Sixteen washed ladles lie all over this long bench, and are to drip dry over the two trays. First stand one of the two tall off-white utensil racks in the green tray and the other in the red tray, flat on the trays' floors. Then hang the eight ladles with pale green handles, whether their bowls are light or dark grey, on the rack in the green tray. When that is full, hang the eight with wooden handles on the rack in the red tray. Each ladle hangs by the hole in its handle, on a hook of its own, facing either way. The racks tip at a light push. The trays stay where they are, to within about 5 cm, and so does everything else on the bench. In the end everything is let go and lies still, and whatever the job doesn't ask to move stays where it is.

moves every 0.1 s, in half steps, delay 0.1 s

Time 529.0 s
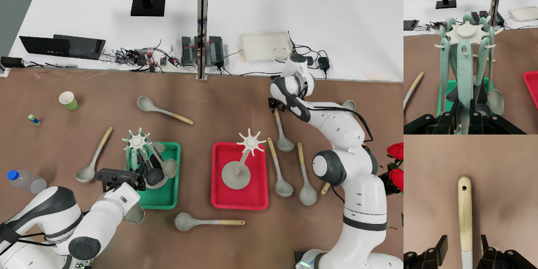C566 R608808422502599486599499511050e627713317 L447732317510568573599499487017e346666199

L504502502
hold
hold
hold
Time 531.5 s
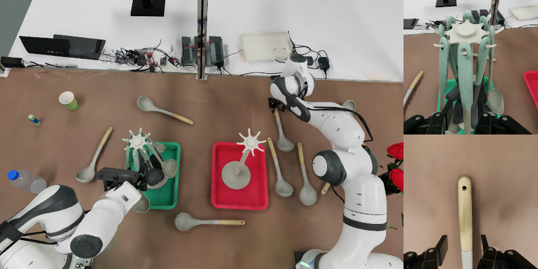C566 R608808422502599486599499511050e627713317 L447733318510568572599499487036e347665200

L536488478497500501500
L581498484490498502500
L625510491483498502500
L658528518473500504514
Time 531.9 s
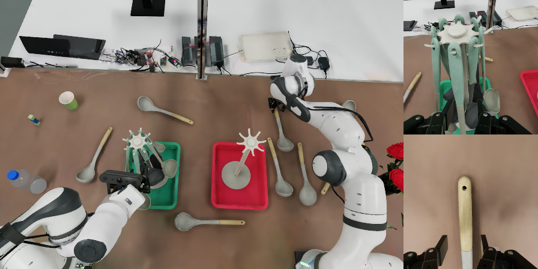C566 R608808422502599486599499511050e627713317 L452731315510568573599500486036e350664202

L675546545466502505514
L671558584458506507511
L663564611454512510500
L643566637452522513500
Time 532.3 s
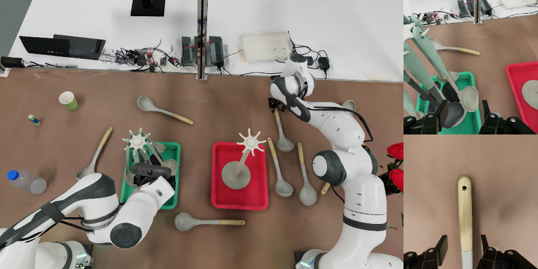C566 R608808422502599486599499511050e627713317 L473735320510576565599501483050e367654218

L625566652451530515500
L601566660452538518500
L579564662453546520500
L555562661454554523500
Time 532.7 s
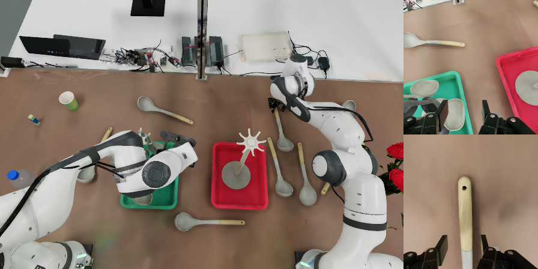C566 R608808422502599486599499511050e627713317 L487744340510588546595505469050e382650251

L541562653456558524500
L526564647458564523500
L517568643463570523500
L506580639468574522500
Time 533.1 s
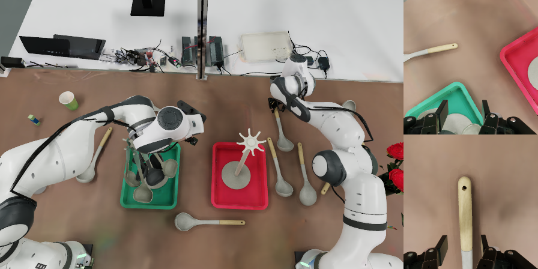C566 R608808422502599486599499511050e627713317 L488754362506596526581511442050e388659280

L497588639475578521500
L487600640483580518500
L480608636490582515500
L473614633494582511500
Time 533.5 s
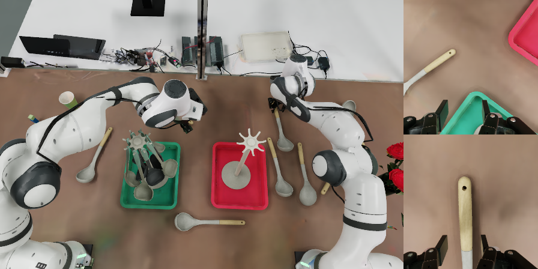C566 R608808422502599486599499511050e627713317 L485767381502599514551512415050e392673299

L466616629496582507500
L465614626499584506500
L465612626500584504500
L472608621502580501500
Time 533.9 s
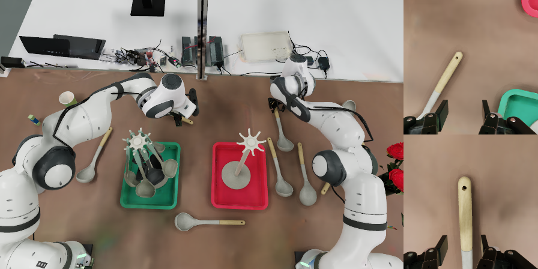C566 R608808422502599486599499511050e627713317 L478785398500599512512512401050e393688311

L477606617503576499500
L486592599503564499500
L490580583504552497500
L499558561504534497500
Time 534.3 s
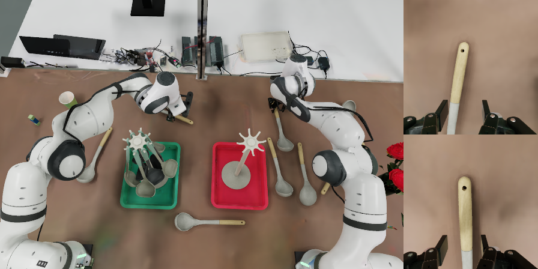C566 R608808422502599486599499511050e627713317 L472801411502599510476511403050e392702319

L505540546504524497500
L509520534504514497500
L511508526504510497500
L509502521504508497500
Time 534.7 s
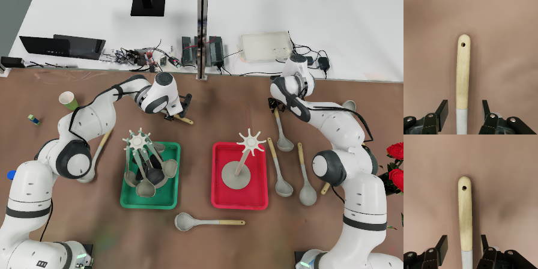C566 R608808422502599486599499511050e627713317 L472808416504599510466511406050e393710321

L506500519504506497500
L504500518503504499500
L502500517
L503500515
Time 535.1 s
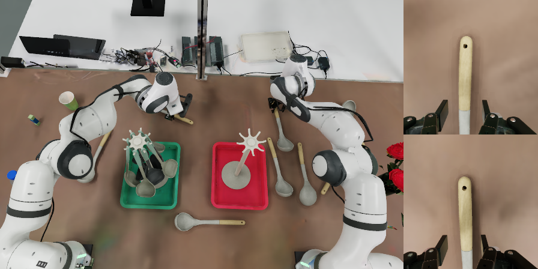C566 R608808422502599486599499511050e627713317 L472807417504599510466511407050e394711321

L501502512
L500502509
L497502505
hold
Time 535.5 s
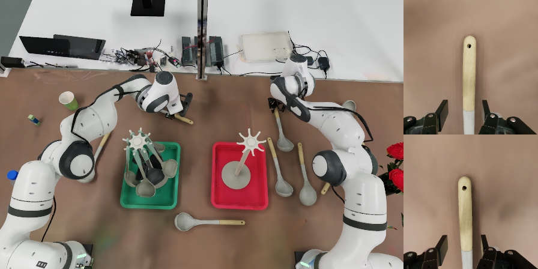C566 R608808422502599486599499511050e627714317 L473808418505599511464512407050e395712321

hold
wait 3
R503516504
R506532506
R505542507
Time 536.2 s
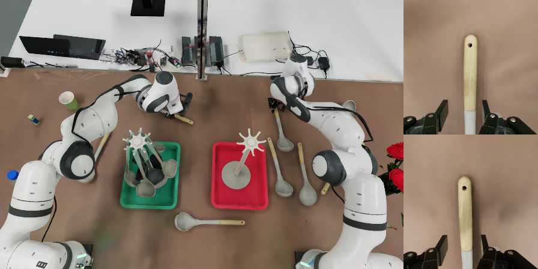C566 R608808422502599486599499510050e627714317 L473808419505599511464512407050e395713321

R505548507
R502542508
R502532510
R498520508
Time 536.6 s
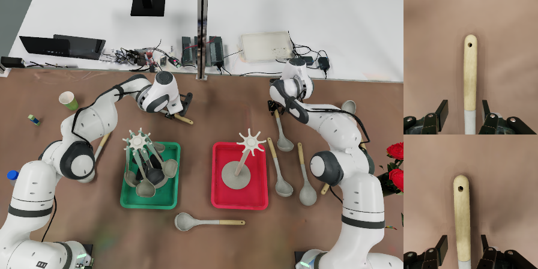C566 R609814422502599484599500510050e627718318 L473808419505599511464512407050e395713321

R496512507
R496506507
R496504507
R499504506
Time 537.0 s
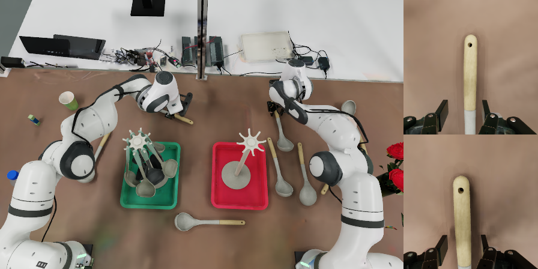C566 R609816422501599484599500510050e626719318 L473808419505599511464512407050e395713321

R500504504
R501504503
R502504501
R502504496
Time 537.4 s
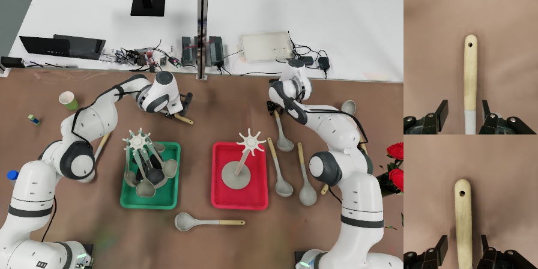C566 R608816423501599486599500510050e626719318 L473808419505599511464512408050e395713321

hold
hold
R504496497 L500500496
R503494499
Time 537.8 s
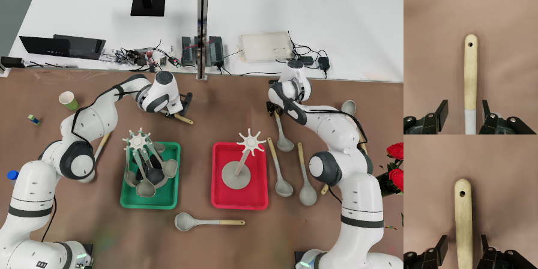C566 R608817423502599486599500511050e626719318 L472808419505599511464512408050e395713321

R503494499
R503494499
R503494499
R502496496
